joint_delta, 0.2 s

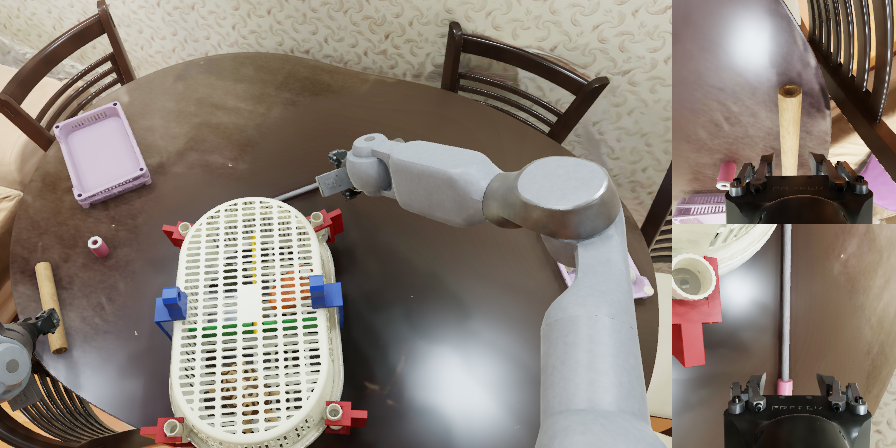R joints 15 60 -86 59 18 -19 -23, 741 -241 86, 59 5 -81, 80 10 59, 62. L joints 17 -25 52 -88 79 -14 34, 607 400 68, 64 8 -76, -13 99 0, 42. Camera 66 -25 1026, 50 -16 -85, -30 -95 0

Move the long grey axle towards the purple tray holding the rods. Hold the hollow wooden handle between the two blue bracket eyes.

R499499499497499500500501 L500500500500500500500501
